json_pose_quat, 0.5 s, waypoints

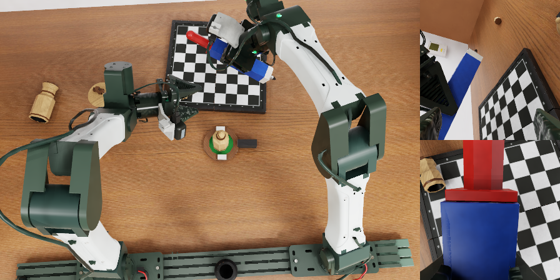R 485 -29 150, 27 49 -83, 91 -42 6, 34. L 373 55 139, 19 -95 -25, -38 16 -91, 71. Camera 8 26 895, 33 0 -94, -5 -100 -1
{"right": {"position": [0.485, -0.029, 0.150], "rotation": [0.134, -0.802, -0.522, -0.259], "gripper": 0.034}, "left": {"position": [0.373, 0.055, 0.139], "rotation": [0.048, 0.214, -0.761, 0.610], "gripper": 0.071}}

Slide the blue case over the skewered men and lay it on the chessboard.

{"right": {"position": [0.550, -0.016, 0.115], "rotation": [0.137, -0.855, -0.421, -0.270], "gripper": 0.000}, "left": {"position": [0.382, 0.048, 0.137], "rotation": [0.068, 0.298, -0.792, 0.528]}}
